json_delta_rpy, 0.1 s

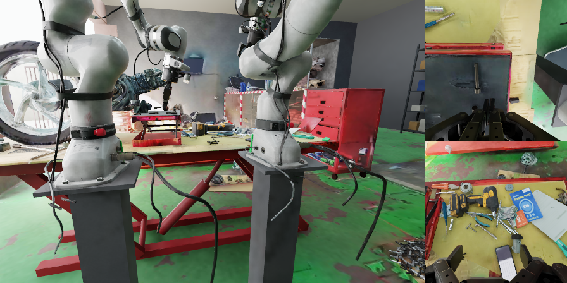R 349 -352 384, 46 1 -89, -1 -100 -2, 90. L 331 85 189, -3 24 -97, -100 6 5, 5. Camera -685 87 233, 95 -22 -22, -23 -97 0

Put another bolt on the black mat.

{"left": {"position": {"x": 0.4, "y": 1.5, "z": -3.0}, "rotation": {"roll": -0.1, "pitch": -0.3, "yaw": 0.1}, "grip": 0.00}}
